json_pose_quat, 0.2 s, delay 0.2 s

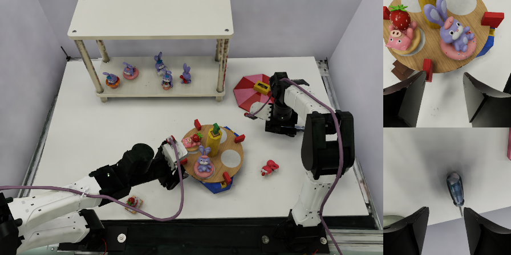R 376 -345 56, 12 -20 -97, 97 -20 16, 50. L 188 37 124, 46 -77 -44, -87 -49 -4, 54. Camera -178 -6 942, 53 1 -85, 1 -100 -1
{"right": {"position": [0.376, -0.345, 0.056], "rotation": [0.118, 0.775, 0.621, -0.016], "gripper": 0.050}, "left": {"position": [0.188, 0.037, 0.124], "rotation": [0.253, 0.728, -0.435, 0.467], "gripper": 0.054}}

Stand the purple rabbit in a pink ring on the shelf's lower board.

{"right": {"position": [0.380, -0.334, 0.065], "rotation": [0.104, 0.713, 0.694, 0.009]}, "left": {"position": [0.186, 0.021, 0.141], "rotation": [0.172, 0.796, -0.289, 0.503], "gripper": 0.063}}
